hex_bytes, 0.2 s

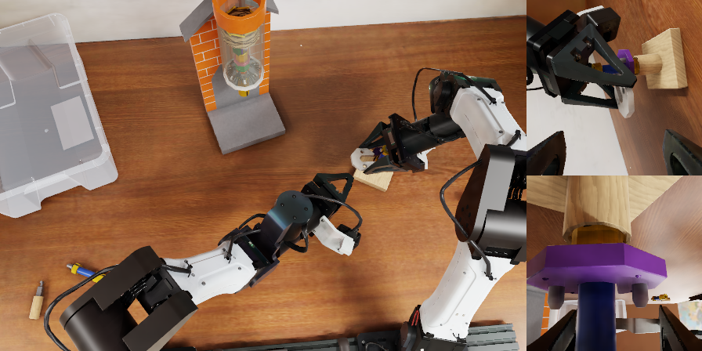R 212 802 354, -71 70 -7, 8 -1 -100, 48. L 146 761 276, 71 33 62, -25 94 -22, 60. Camera 893, 0 93 37, 100 0 0

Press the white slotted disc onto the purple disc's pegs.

82E7F67DD80A7FD801A0080080080080080080066B
